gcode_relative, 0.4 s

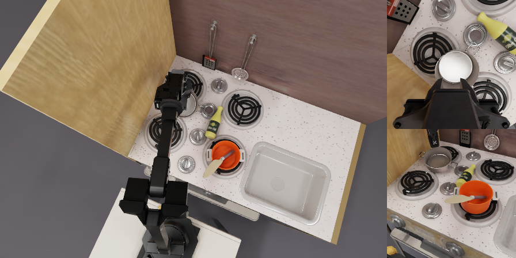R 377 135 106, 18 7 -98, -74 -64 -18, 27. Camera 144 -15 772, 23 11 -97, 40 -91 -1

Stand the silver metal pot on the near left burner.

G91 G1 X21.1 Y10.5 Z-0.5 A1.7 B-1.7 C-5.9 S27.4
